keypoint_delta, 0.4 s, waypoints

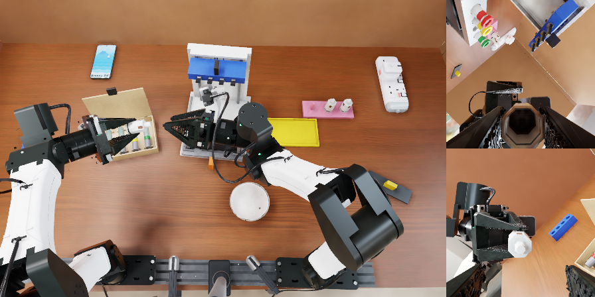R -111 617 342, -98 -2 18, 11 72 68, 56. L -208 628 336, 82 27 50, -20 -68 70, 25. Camera 886, 0 91 41, 100 0 0

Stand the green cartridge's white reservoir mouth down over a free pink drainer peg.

R479505496503485485494488495 L500499499507515481497480516
